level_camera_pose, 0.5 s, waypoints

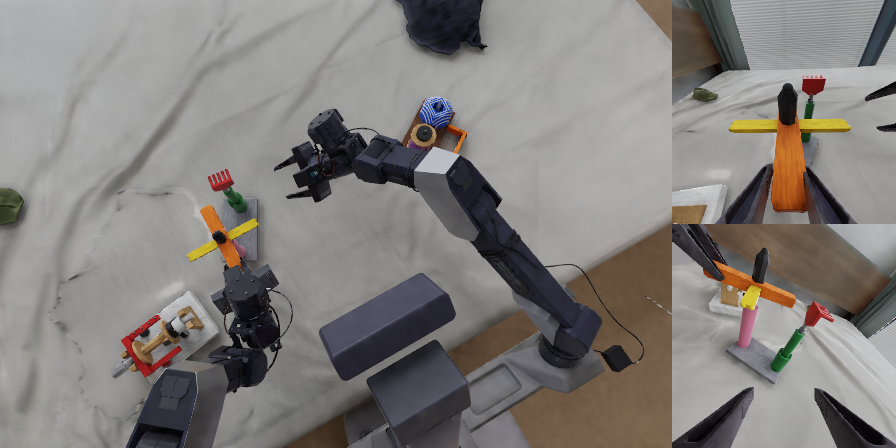R -109 910 293, -79 61 -8, -39 -39 83, 60. L -201 884 109, -41 61 68, 87 2 50, 26. Camera 1070, 0 98 21, 100 0 0
R473727323421561492461461583060 L450721277459561568587502550026

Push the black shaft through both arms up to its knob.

L450727277460561568587503549000
